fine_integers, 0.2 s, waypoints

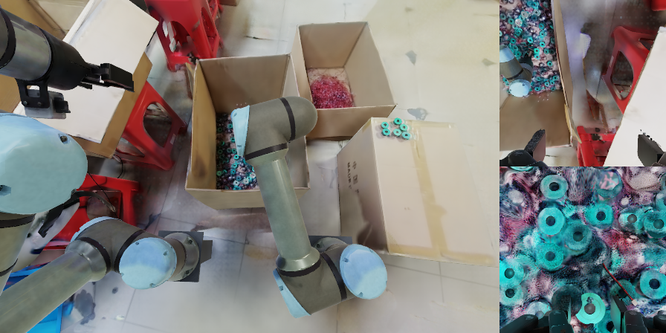R 565 38 62, -8 -14 -99, -85 53 0, 41. L 375 325 796, 45 2 -89, 2 100 3, 87. Camera 68 5 1151, 33 2 -94, 3 -100 -1
56459,3791,6163,14610,-26226,1232,4083,37526,32489,79599,317,26713,356,8726

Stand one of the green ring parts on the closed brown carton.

56482,3673,5550,14624,-26224,1242,4101,37527,32488,79601,317,26712,355,8727
